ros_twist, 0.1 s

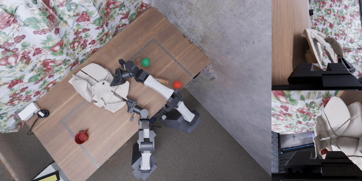R 580 15 226, 48 84 -27, -16 -21 -96, 9. L 472 -4 79, 94 35 2, -1 -3 100, 10. Camera 312 47 1230, 13 -12 -98, -69 -73 0

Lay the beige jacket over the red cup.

right_twist: {linear: {x: 0.000, y: 0.000, z: 0.000}, angular: {x: 0.00, y: 0.00, z: 0.00}}
right_gripper: {position: 0.000}
left_twist: {linear: {x: -0.002, y: -0.006, z: -0.001}, angular: {x: 0.00, y: 0.00, z: 0.00}}
left_gripper: {position: 0.000}
